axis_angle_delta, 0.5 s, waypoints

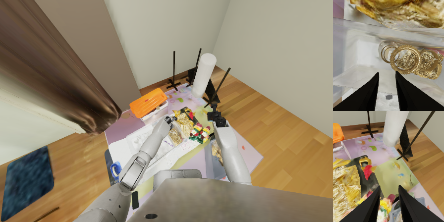R 599 -305 317, 78 -12 -61, -1 -98 18, 35. L 558 67 130, 18 -9 -98, -75 -66 -7, 32. Base. Camera 160 62 1035, 55 3 -83, -1 -100 -4

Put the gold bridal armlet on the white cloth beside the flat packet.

right gripper: 3.5
left position: -1.1 -1.5 -1.0; rotation: -0.36 0.92 -0.16 2.0; gripper: 3.2
base: 0.0 0.0 0.0
